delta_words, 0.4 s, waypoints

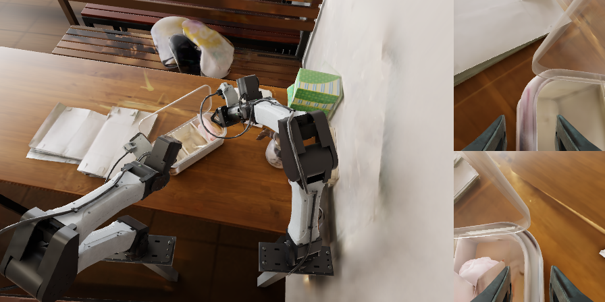R -15 744 588, -64 68 36, 71 35 61, 33. L -206 741 424, -26 67 69, 73 -33 60, 41. Camera 823, 2 86 52, 100 -3 0

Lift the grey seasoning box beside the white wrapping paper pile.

R left 3 down 11 away 3 cw 2 close 1 L down 14 away 5 tipnear 1 cw 1 close 1
